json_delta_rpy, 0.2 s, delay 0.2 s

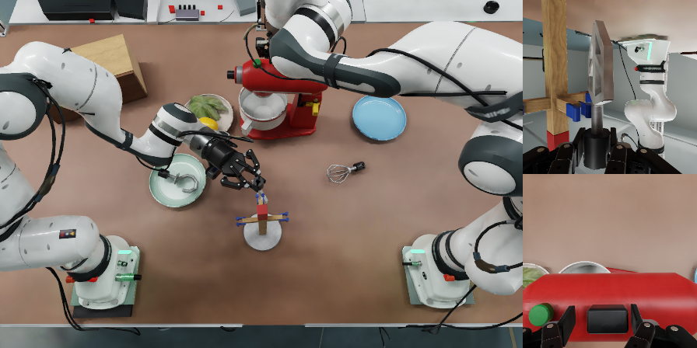R 516 -34 341, 26 -4 -97, -5 -100 3, 63. L 183 35 219, -64 -77 0, 77 -64 0, 31. Camera -106 22 1058, 36 1 -93, 0 -100 -1

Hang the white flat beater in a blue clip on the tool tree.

{"right": {"position": {"x": -15.1, "y": -0.3, "z": 27.0}, "rotation": {"roll": 0.2, "pitch": -0.5, "yaw": 2.1}, "grip": 0.72}, "left": {"position": {"x": 1.0, "y": 0.1, "z": 0.3}, "rotation": {"roll": -0.1, "pitch": 0.1, "yaw": 0.2}, "grip": 0.00}}
